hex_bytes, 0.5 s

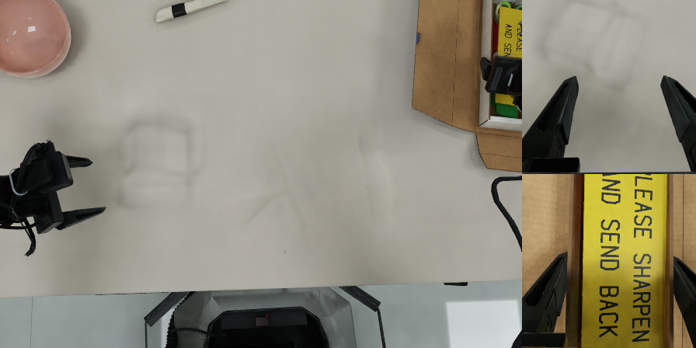R 416 876 353, 7 75 65, 99 0 -11, 70. L -249 783 130, 67 71 23, 32 -1 -95, 66. Camera 909, 0 98 19, 100 0 0

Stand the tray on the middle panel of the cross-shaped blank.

7F77FB8128008008008758008008008008008005E8
